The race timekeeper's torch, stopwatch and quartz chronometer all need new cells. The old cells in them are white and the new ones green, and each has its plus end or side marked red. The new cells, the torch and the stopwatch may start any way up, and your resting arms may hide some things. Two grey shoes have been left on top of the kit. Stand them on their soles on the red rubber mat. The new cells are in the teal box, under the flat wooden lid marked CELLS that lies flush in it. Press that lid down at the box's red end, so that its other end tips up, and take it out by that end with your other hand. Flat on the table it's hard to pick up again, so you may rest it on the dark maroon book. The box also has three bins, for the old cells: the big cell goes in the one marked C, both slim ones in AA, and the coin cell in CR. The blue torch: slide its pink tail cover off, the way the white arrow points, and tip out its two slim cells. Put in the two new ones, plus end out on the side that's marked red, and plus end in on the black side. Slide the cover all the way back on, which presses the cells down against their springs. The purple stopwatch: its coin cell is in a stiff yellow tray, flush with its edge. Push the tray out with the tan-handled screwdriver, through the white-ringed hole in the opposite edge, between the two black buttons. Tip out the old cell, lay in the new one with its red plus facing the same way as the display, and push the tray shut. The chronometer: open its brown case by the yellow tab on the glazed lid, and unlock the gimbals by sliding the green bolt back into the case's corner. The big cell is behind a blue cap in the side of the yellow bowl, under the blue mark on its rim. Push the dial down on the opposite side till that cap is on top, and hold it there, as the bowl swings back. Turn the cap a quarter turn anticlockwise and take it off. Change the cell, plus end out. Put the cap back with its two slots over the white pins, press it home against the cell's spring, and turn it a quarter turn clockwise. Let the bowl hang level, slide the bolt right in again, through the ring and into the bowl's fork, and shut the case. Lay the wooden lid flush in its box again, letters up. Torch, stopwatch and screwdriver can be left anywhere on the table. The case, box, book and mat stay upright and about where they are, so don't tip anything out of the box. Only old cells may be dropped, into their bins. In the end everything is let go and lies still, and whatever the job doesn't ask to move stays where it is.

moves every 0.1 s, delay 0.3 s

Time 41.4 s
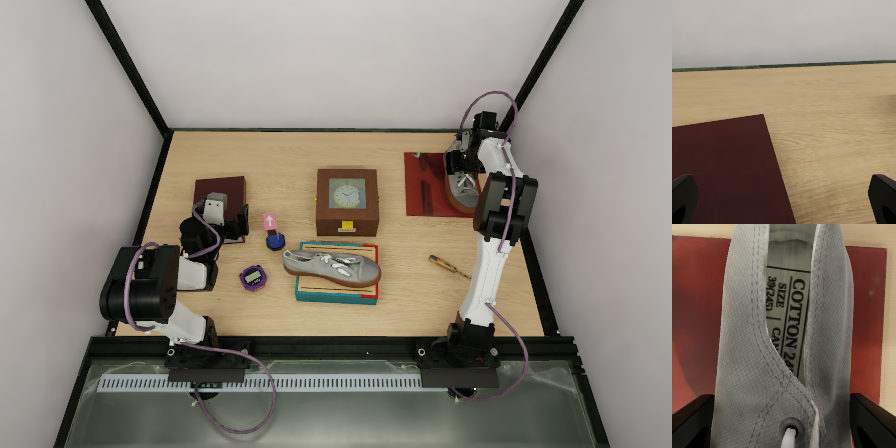C560 R600728435504592540600494504069 L430710390515524596599494486093

R509495510507501498490
R509496509506501498490
R509497509506501498490
R509496509506501498490
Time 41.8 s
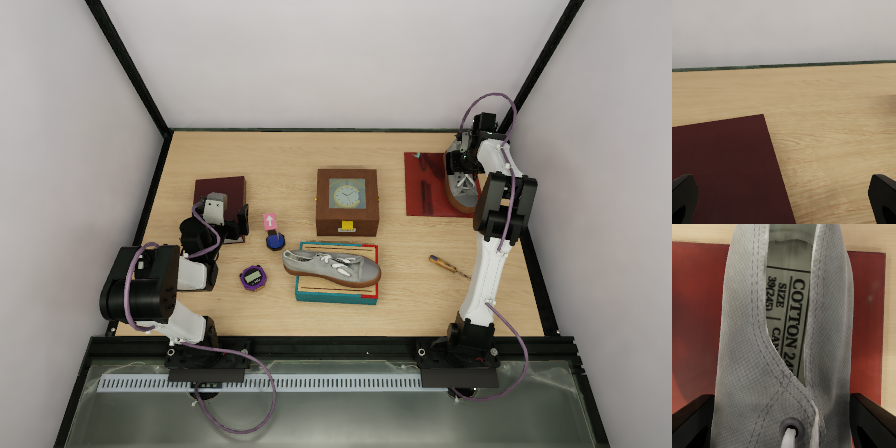C560 R600729436505591541600494503069 L430710390515524596599494486093

R509496509506501498490
R509496509506500498490
R509496509506500498490
R509496509506500498490
R509496509506500498490
R509496509506500498490
R509496509506500498490
R509496509506500498524
R509496509506500498524
R509496509506500498523
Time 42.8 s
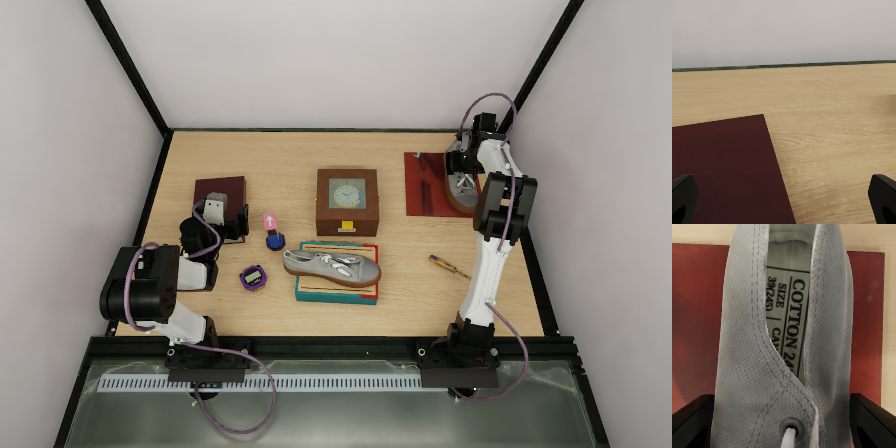C560 R600729436505591541600494503069 L430710390515524596599494486093

R508496505504500498500
R507497503
R504497500
R501497500
